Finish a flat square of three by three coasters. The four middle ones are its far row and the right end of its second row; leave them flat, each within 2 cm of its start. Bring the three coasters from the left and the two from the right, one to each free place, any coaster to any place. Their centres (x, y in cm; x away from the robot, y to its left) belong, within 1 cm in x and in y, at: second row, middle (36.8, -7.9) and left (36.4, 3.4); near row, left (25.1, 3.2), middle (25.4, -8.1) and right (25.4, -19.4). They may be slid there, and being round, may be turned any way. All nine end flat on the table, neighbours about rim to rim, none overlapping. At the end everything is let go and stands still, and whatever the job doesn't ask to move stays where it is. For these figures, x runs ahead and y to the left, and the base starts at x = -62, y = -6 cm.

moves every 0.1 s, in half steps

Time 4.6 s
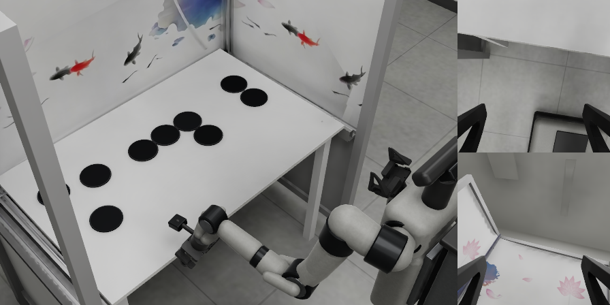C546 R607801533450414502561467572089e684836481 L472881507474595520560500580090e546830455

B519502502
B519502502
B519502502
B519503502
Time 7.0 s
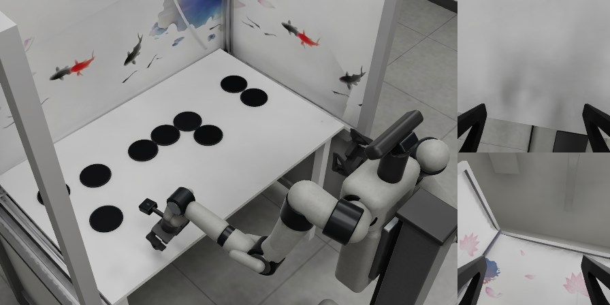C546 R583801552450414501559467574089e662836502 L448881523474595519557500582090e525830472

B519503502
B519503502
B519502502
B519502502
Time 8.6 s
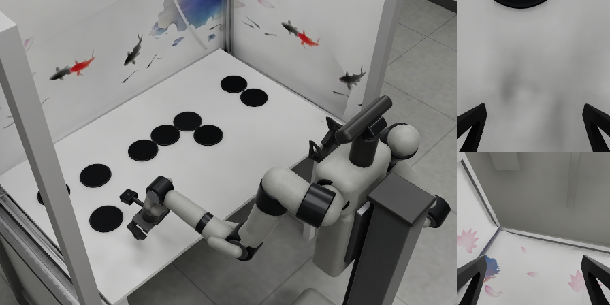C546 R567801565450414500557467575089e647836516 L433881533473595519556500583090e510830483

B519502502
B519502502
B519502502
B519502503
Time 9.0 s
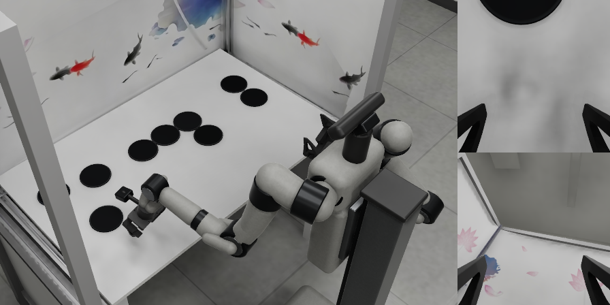C546 R563801568450414500557467575089e643836519 L429881535473595518556500583090e506830486

B520502503
B520502502
B520502502
B519502502
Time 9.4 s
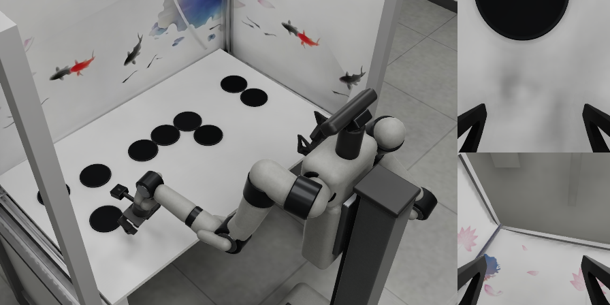C546 R558801571450414499557467575089e639836523 L425881538473595518555500583090e502830489

B519502502
B519503502
B519503503
B520503503
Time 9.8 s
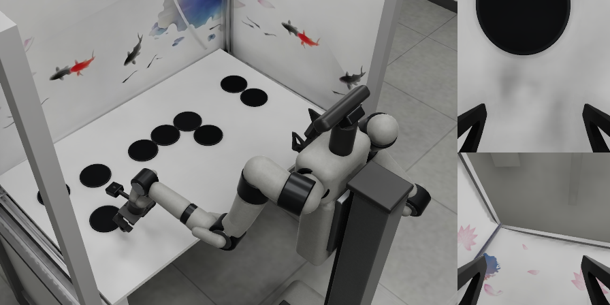C546 R554801574450414499556467575089e635836526 L421881540473595518555500584090e499830492

B520502502
B520502502
B520502502
B519502502
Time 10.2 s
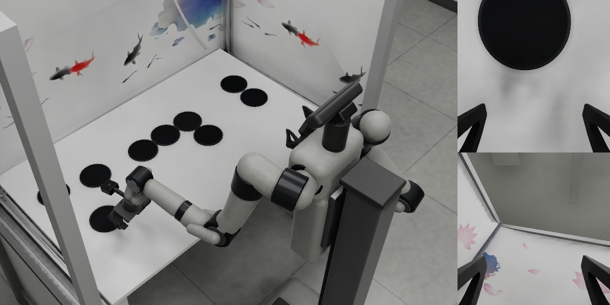C546 R550801577450414499556467576089e631836530 L417881542473595518554500584090e495830495

B519502503
B519502503
B519502502
B520502502
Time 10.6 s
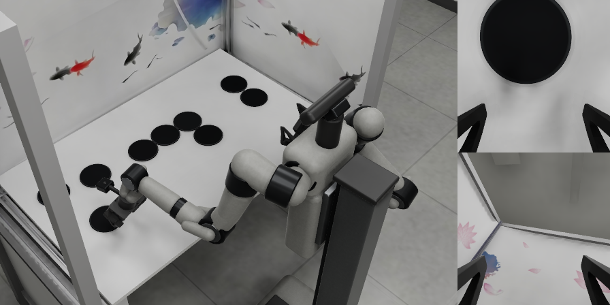C546 R546801580450414499556467576089e627836533 L413881544473595518554500584090e491830497

B520502502
B520502502
B519502502
B519503502
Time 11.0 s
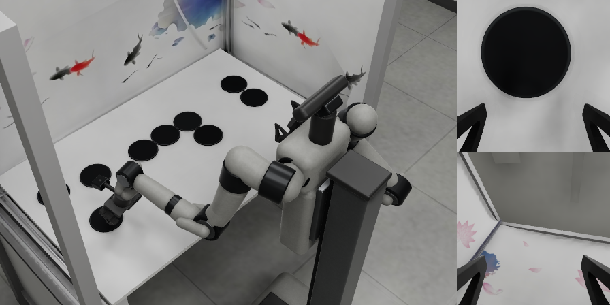C546 R542801583450414499555467576089e623836536 L409881547473595518554500584090e487830500

B519503503
B519503503
B520502502
B520502502
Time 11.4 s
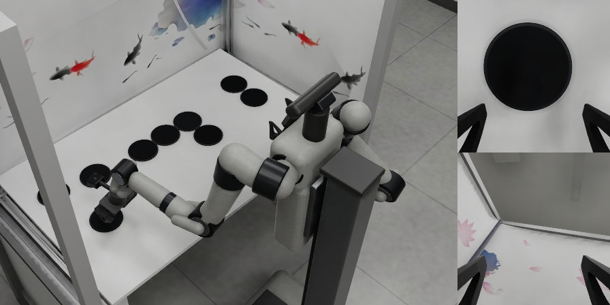C546 R538801586450414498555467577089e619836540 L405881549473595518553500585090e483830503

B520502502
B520502502
B519502503
B519502503
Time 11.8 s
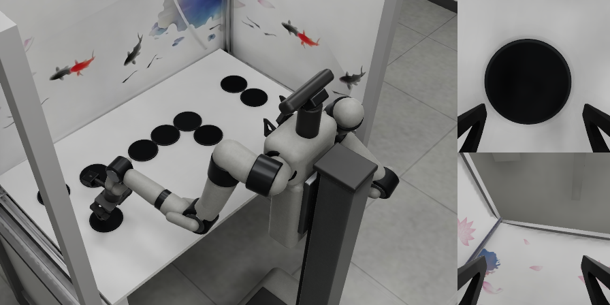C546 R533801589450414498555467577089e615836543 L401881551472595518553500585090e480830505

B519502503
B519502502
B520502502
B520502502
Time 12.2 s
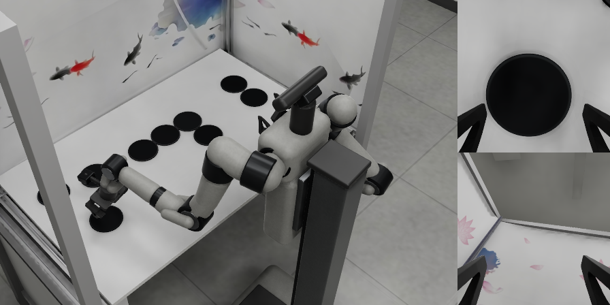C546 R529801592450414498554467577089e611836546 L397881554472595517552500585090e476830508

B520502502
B520502502
B519502502
B519503502
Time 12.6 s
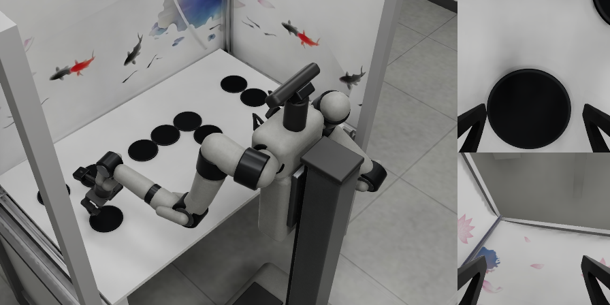C546 R525801595450414498554467577089e607836550 L393881556472595517552500585090e472830511

B519503502
B519503503
B520502503
B520502502
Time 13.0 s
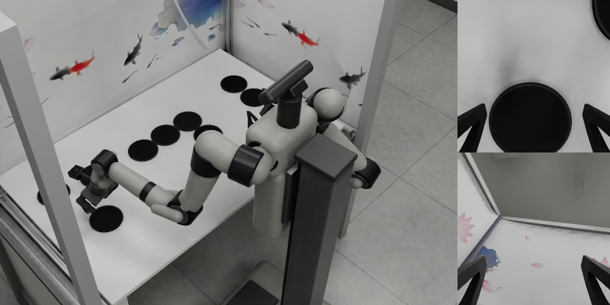C546 R521801597450414497553467578089e603836553 L389881558472595517551500586090e468830513

B520502502
B519502502
B519502502
B519502502
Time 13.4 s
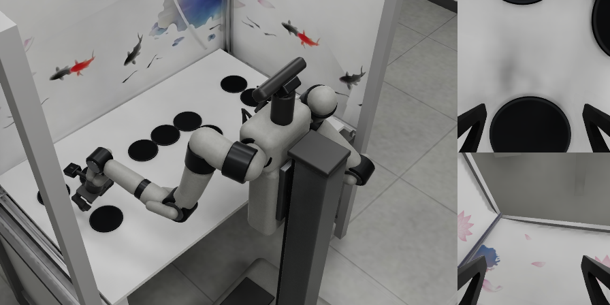C546 R516801600450414497553467578089e599836556 L385881560472595517551500586090e464830516

B519502503
B520502503
B520502502
B520502502
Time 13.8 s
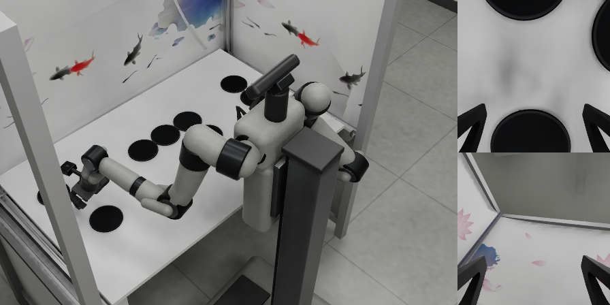C546 R512801603450414497553467578089e595836559 L381881563472595517551500586090e461830518

B520502502
B519502502
B519502503
B519502503
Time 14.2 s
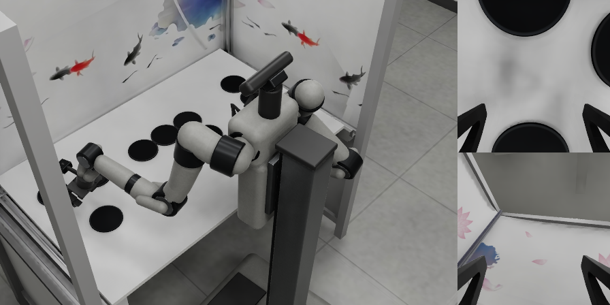C546 R508801606450414497552467578089e591836563 L376881565472595517550500586090e457830521

B519502502
B520503502
B520503502
B520503502
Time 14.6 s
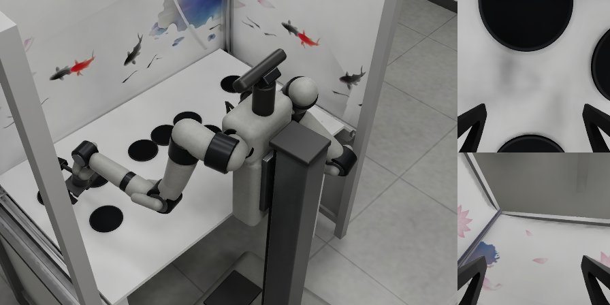C546 R504801608450414496552467579089e587836566 L372881567472595517550500587090e453830524

B520502503
B519502503
B519502503
B519502502
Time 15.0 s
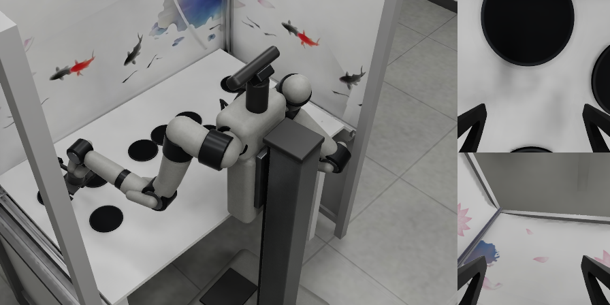C546 R499801611450414496552467579089e583836569 L368881569472595516549500587090e449830526

B519502502
B520502502
B520502502
B520502502
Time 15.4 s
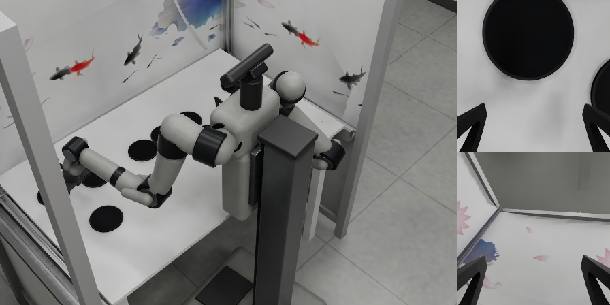C546 R495801614450414496551467579089e579836572 L364881571472595516549500587090e445830529

B520502503
B519502502
B519502502
B519502502
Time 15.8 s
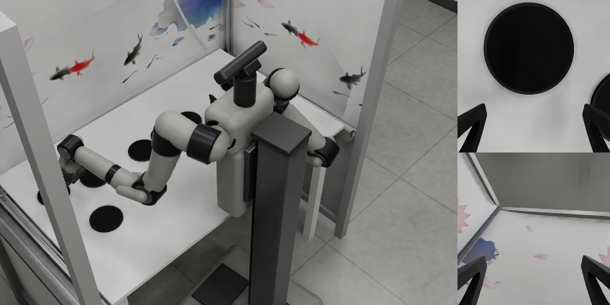C546 R491801617450414496551467579089e575836575 L360881573472595516549500587090e441830531

B519502503
B520502503
B520502502
B520502502
